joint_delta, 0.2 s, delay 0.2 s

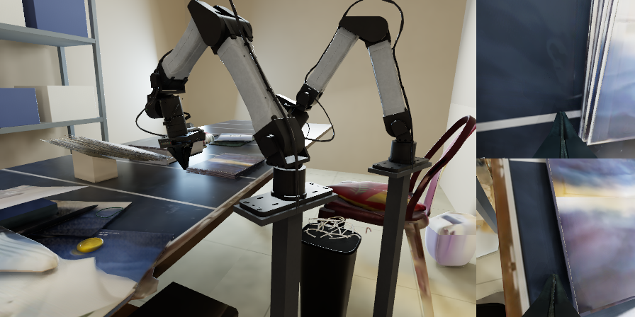R joints 26 108 49 -7 -39 -76, 276 25 14, 0 71 -71, 94 25 25, 0. L joints 8 125 90 -62 8 70, 379 261 14, -9 -15 -98, -87 -47 16, 0. Camera -390 647 230, 78 -59 -23, -60 -80 0

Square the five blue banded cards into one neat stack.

R490538559477507490500 L500498498495504500500
